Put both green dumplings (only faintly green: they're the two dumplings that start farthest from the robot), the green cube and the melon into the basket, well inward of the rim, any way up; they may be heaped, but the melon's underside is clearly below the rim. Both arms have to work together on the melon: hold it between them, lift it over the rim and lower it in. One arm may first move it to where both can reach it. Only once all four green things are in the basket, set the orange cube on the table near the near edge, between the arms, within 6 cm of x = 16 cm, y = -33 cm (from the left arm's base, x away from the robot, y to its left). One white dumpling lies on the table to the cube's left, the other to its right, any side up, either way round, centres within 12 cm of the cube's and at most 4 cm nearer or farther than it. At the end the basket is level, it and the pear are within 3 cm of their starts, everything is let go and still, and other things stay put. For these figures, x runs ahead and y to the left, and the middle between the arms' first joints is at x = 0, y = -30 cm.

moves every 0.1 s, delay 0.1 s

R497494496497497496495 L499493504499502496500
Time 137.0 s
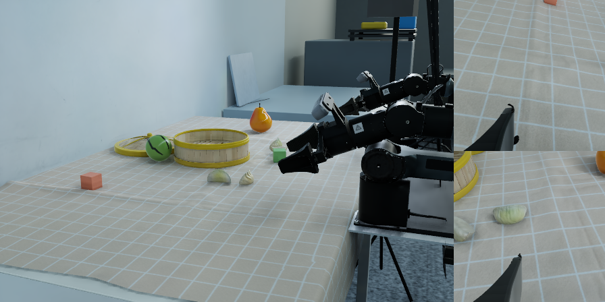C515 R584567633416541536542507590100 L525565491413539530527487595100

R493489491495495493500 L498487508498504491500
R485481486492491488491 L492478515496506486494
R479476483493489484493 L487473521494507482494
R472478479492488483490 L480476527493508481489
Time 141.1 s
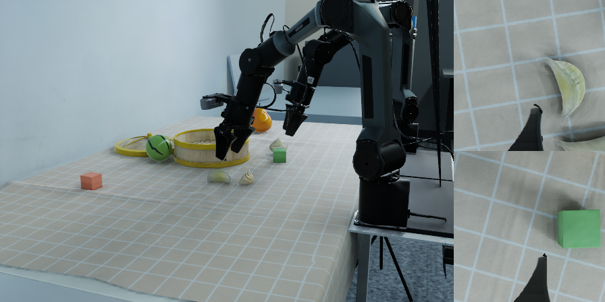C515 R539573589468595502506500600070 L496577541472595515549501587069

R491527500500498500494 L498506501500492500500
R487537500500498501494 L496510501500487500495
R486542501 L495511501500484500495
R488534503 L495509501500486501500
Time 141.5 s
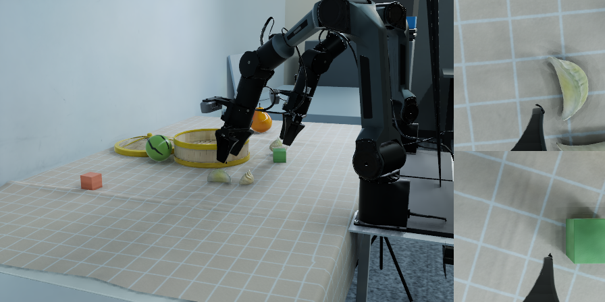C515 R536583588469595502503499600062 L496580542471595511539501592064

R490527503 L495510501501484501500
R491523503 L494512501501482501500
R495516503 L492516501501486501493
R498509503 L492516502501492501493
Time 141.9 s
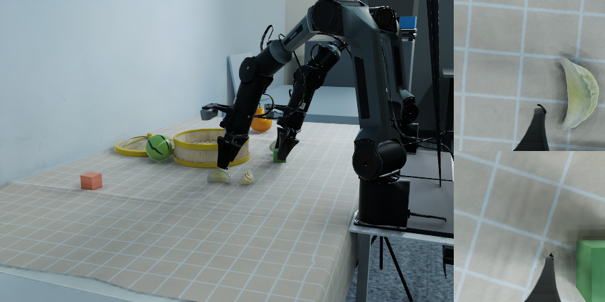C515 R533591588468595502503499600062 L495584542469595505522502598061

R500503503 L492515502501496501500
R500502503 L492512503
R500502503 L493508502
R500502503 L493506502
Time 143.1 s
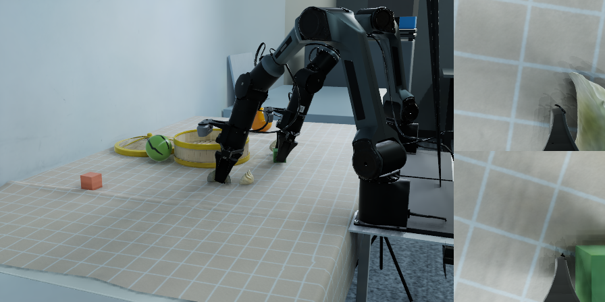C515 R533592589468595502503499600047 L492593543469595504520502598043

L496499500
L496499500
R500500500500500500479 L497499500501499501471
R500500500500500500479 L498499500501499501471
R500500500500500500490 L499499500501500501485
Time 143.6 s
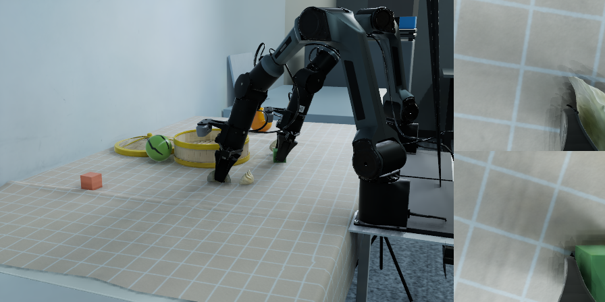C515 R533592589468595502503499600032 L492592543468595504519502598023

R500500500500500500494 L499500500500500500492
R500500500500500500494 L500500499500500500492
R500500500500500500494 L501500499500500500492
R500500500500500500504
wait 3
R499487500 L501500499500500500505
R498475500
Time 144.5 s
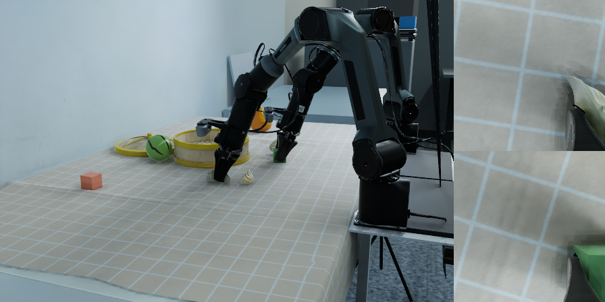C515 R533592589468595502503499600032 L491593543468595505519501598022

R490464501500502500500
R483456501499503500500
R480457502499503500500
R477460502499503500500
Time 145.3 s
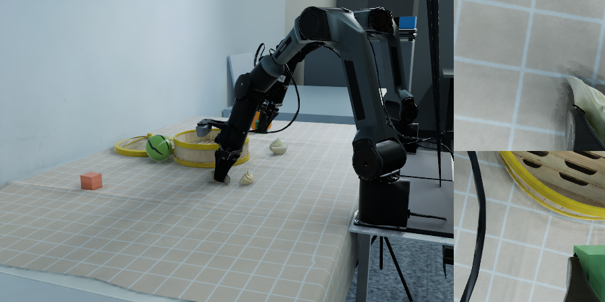C515 R517570591467594505511499599032 L491593543468594505519501598022

R466482504499503498500
R465491504499503498500
R463498504499503499500
R468514503500503499500
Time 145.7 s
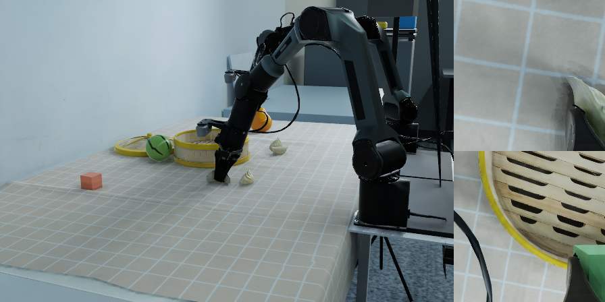C515 R504567593468594506516499599032 L491593543468595505519501598022

R473526502500503499500
R485521501
R490524500499502500500
R491527500499502501500
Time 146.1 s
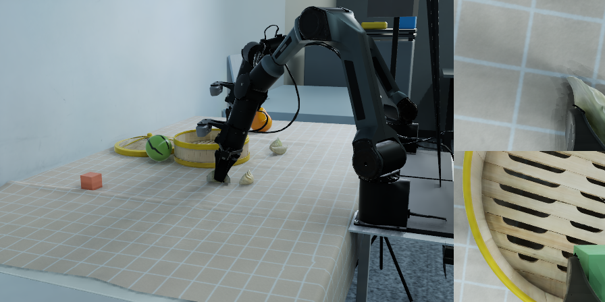C515 R498576594471595507518499598032 L491593543468595505519501598022

R493521499
R497521500
R498518500
R498510500500501501517
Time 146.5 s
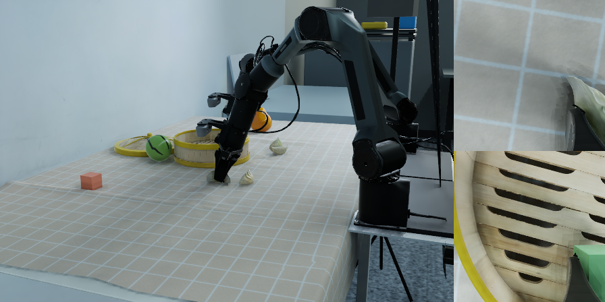C515 R497584594470595507520499598032 L491593543468594505519501598022

R499505500500501501517
R499500500500500501510
hold
R499498500
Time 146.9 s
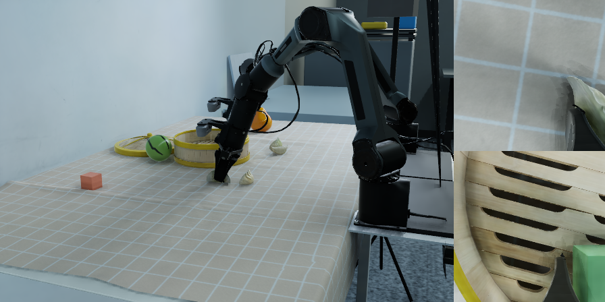C515 R497586594470595507521500598048 L491593543468594505519501598022

R499498500
R499498500
R500498500
R502485500
R504472499
R509464502501495500500
R512459503501489500500
R516465508500482499500
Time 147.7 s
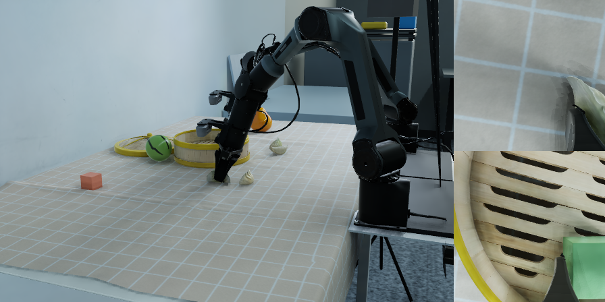C515 R498577595469595507516498599048 L491593543468595505519501598022

R521473513500478498500
R526483517500476497507 L500489502
R528489519500476497507 L499478504
R525493517499478498507 L496469515500499502500
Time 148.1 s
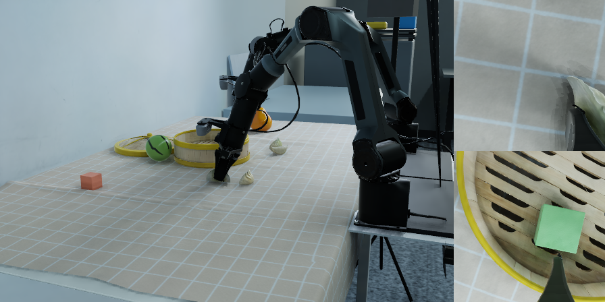C515 R506570601471596500491497600054 L491590543467594504518502598022

R520495514499481499500 L494465524501498504500
R517495511498482500500 L495465530501498505500
R516496511499483500500 L494468533501497506500
R515497511499484500500 L493472534500496506500
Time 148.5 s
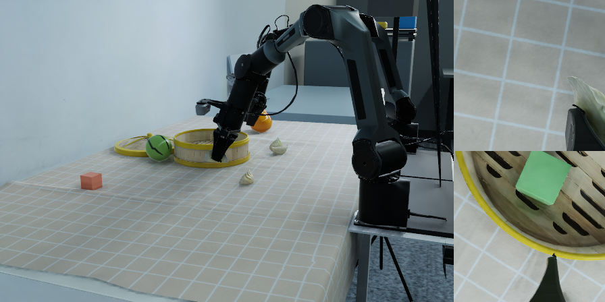C515 R513570607474596494471498596058 L489578551462593505515501599022

R515498511499484500500 L492477535500496506500
R511498507498488501500 L495487525499497504500
R511498507498488501507 L494490527499497504500
R512499508498487500507 L493490532499497504500
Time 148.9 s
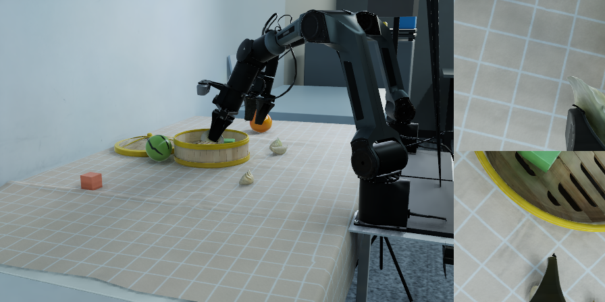C515 R517570612476596490457499590061 L487570561457590504511501599022

R514500510499486500500 L492487538499497505500
R511499507499489500500 L494491529499498504500
R514500508499488500500 L494496530500498505500
R516501510498485499500 L492501534502498506500
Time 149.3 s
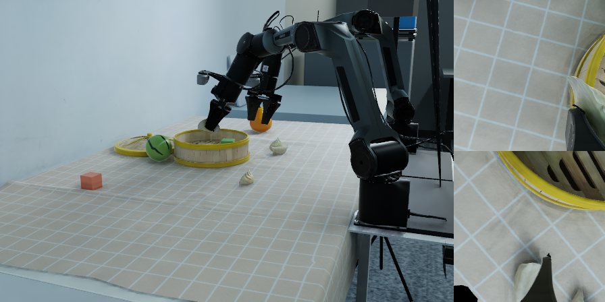C515 R520571616477596487446498584064 L484566572452588503508501600022

R518501511498484499500 L492502537503499507500
R521503513498481498500 L493513536502499507500
R523504516499479498500 L493523533501498507500
R524505517499478498500 L495535524498496505500
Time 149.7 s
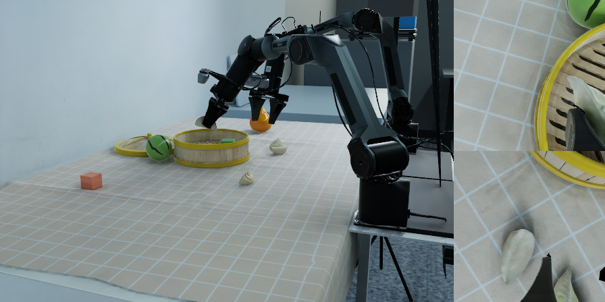C515 R526572622481597483430499572064 L482568583445583505506498600022

R523505515498479498500 L497539515497495503500
R519503510498482499500 L498534509496495502500
R517503508498484499500 L498525506498497502500
R515503507498486499500 L499518504
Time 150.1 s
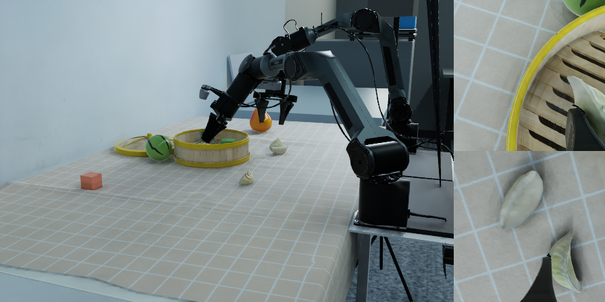C515 R532575629486597480417499556064 L481579587443582499501501600022

R514502506498488499500 L499514503
R512501504497490499500 L500514502
R509501501497492499500 L501513503
R508501499497493499500 L501511503
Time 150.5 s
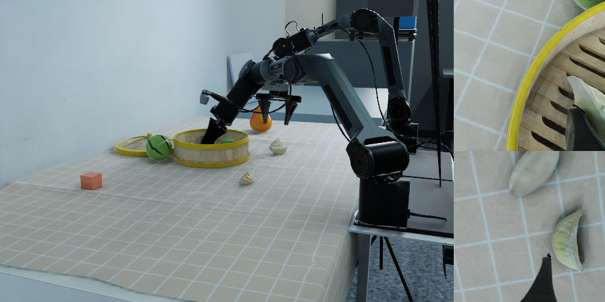C515 R535576633488597479411499546064 L481582586442582498499502600022

R508502499497493498500 L501508504
R509502500497493498500 L500507504
R509503500497494498500 L500506504
R507503499497495498500 L500506504
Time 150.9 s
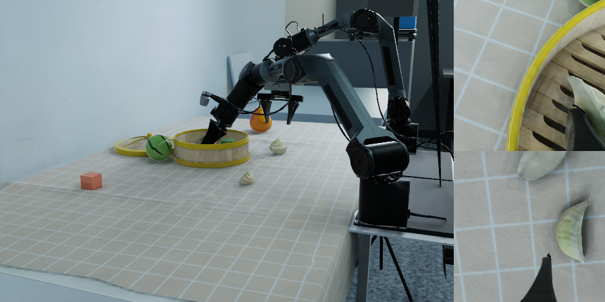C515 R537576634490597478408499540064 L481582586442582498499502600022

R506503497497497498500 L501505504
R505502495497498498500 L501503503
R504502494497499498500
R503502494497499498500
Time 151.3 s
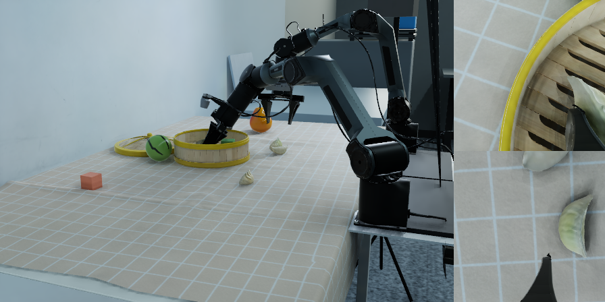C515 R538576635490597478408499538064 L481584587442581499501502600022

R503502495497499498500
R502502495498499498500
R501501496
R501500498
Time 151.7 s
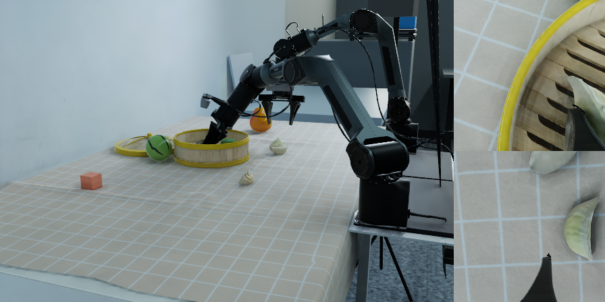C515 R539577634492597476407502537064 L481584587442581499501502600022

hold
hold
hold
L500500500500500500519
L500500500500500500519
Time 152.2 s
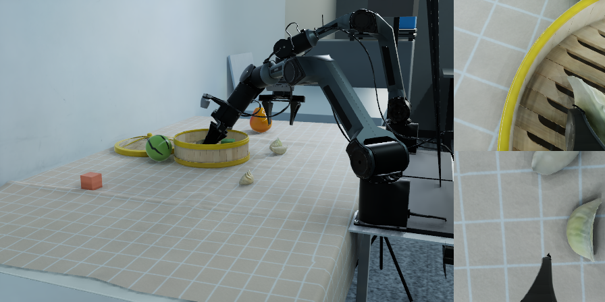C515 R539576634492597476407502537065 L481584587442581499501502600030

L500500500500500500510
hold
hold
hold
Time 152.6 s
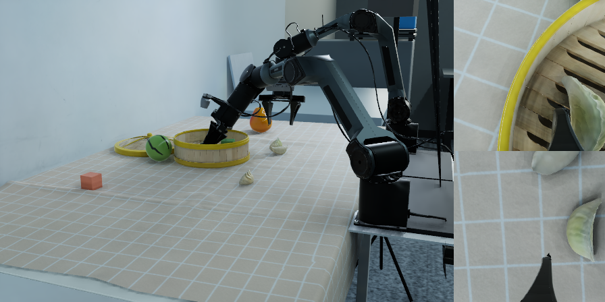C515 R539576634492597476407502537065 L481584588442581499501502600039

L504486500
L508473500501501500500
L505462499502505502500
L501455498503508504500
L486460497504513506530
L472467496505517508530
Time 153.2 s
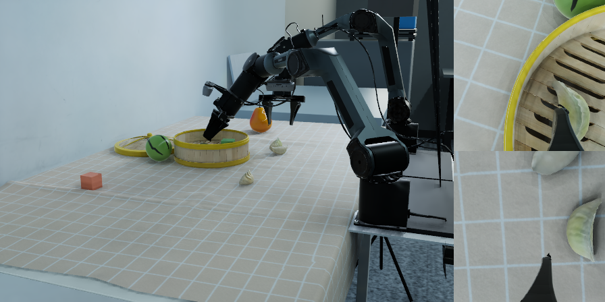C515 R539576634492597476407502537065 L482573588440580506508499600053

L473478497504513507516
L467485495505513507529
L465490495505515508528
L471491498505515507514
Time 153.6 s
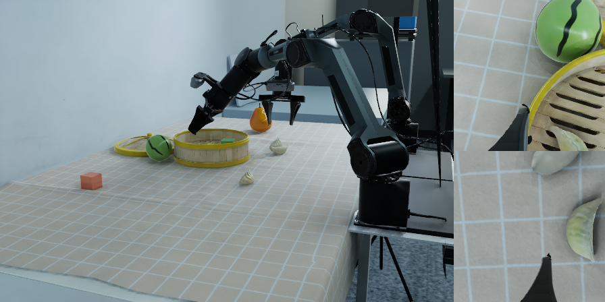C515 R539576634492597476407502537065 L472569587437575520524494597095

L471494498505513507500
L475496498505512507500
L479498499505511506500
L482498499504509506500
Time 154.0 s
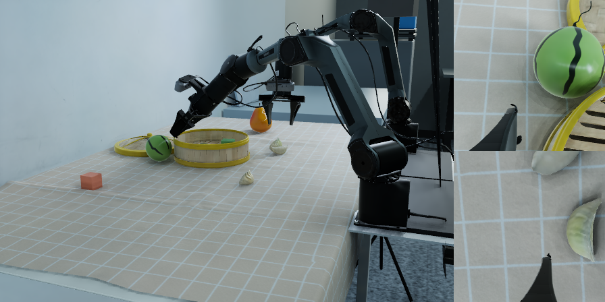C515 R539576634492597476407502537065 L463571586436570532537492593096

L485496500503507505500
L489497499503506504500
L493500499502506503500
L495504499502505503500
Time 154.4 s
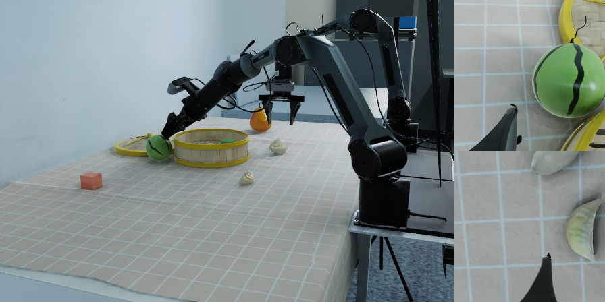C515 R539576634492597476407502537065 L460572587436566539544490589096

L495504499502505503500
L494503499502504503500
L494502498502503502500
L496501498
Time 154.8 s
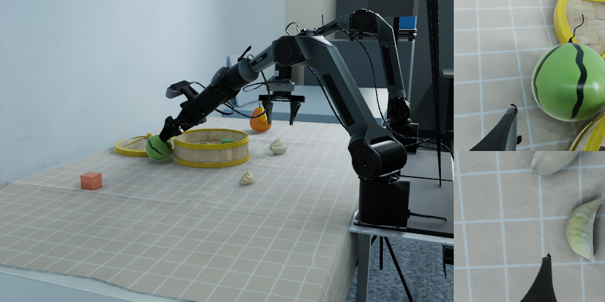C515 R539576634492597476407502537065 L459573587436563543549490587096

L497501498
L498501498
L498501498
L498501498
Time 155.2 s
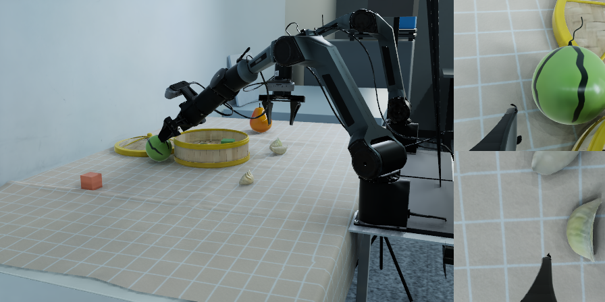C515 R539576634492597476407502537065 L458573587436563544550490586096

L498501498
L499501498
hold
hold
hold
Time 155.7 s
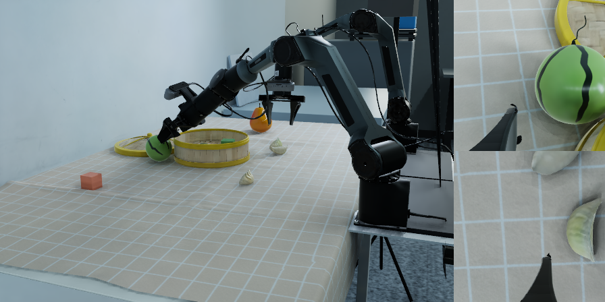C515 R539576634492597476407502537065 L458574586436563544549490586096

hold
R498512498 L497501500499504499500
R497523495 L494503501498509498500
R496535493500500501492 L490506502497515497500
R493541491500499501492 L487506505497519496500
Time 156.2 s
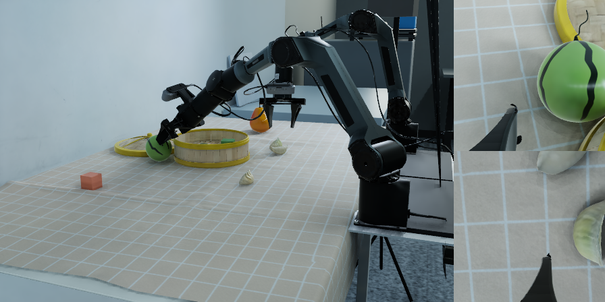C515 R539582633494597475407504537061 L457576586441566547555490583096

R493536492 L487508508497521495500
R494529493 L490510510496522495500
R496517495 L493513514498516496500
R497509497 L495514516499509497500
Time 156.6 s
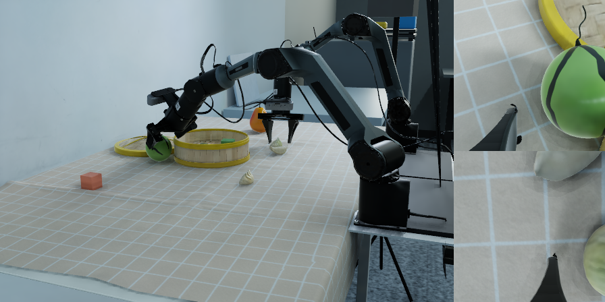C515 R538592630493597475407503537057 L451579588456570556571489570096

R497504499 L495514514499504498500
R498503499 L497517512499502498500
R498503499 L499520509498502498500
R498503499 L502519505497502498500
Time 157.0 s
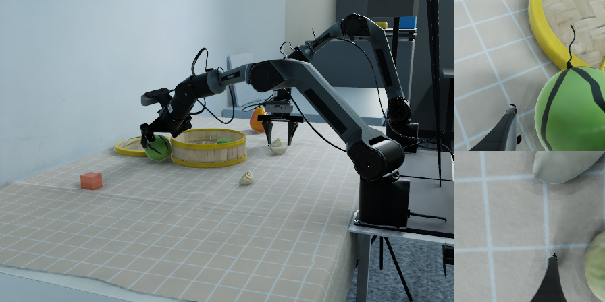C515 R538592630493597475407503537057 L448579592456568559572488568096

R499502500 L503521503496502497500
L503523503496502497500
L503525504496502496500
L503527504496502496500
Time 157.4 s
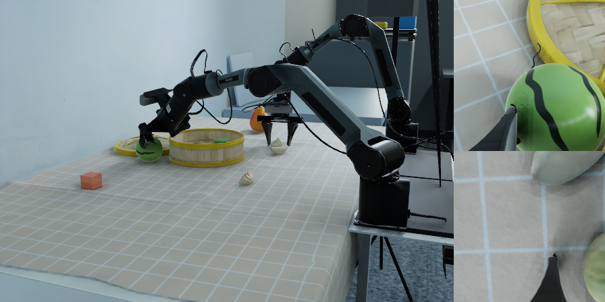C515 R537593630492597476407502537057 L447579594455567560572488568096

L503529503495502496500
R500500500500501500485 L505528501495502496490
R500500500500501500485 L506528499495502496490
R500500500500501500492 L507529497494502496495
